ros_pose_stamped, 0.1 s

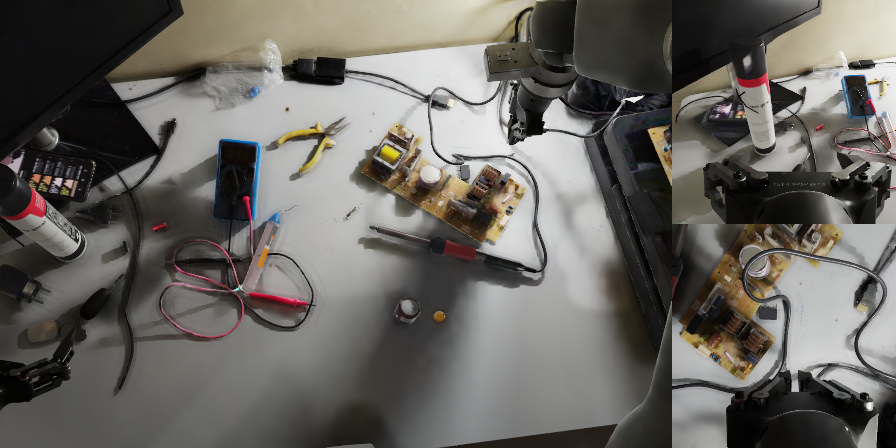R 541 -339 46, 0 0 -100, 100 -5 0, 9. L 302 351 173, 79 -19 -59, -27 -96 -4, 102. Camera 88 -4 999, 34 -4 -94, -12 -99 0
right_pose: {position: {x: 0.5412, y: -0.3386, z: 0.0463}, orientation: {x: -0.726, y: -0.688, z: -0.001, w: 0.000}}
right_gripper: {position: 0.0089}
left_pose: {position: {x: 0.3021, y: 0.3510, z: 0.1728}, orientation: {x: 0.881, y: -0.130, z: 0.453, w: 0.042}}
left_gripper: {position: 0.1018}

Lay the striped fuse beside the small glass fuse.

right_pose: {position: {x: 0.5431, y: -0.3405, z: 0.0403}, orientation: {x: -0.717, y: -0.697, z: -0.001, w: 0.000}}
right_gripper: {position: 0.0096}
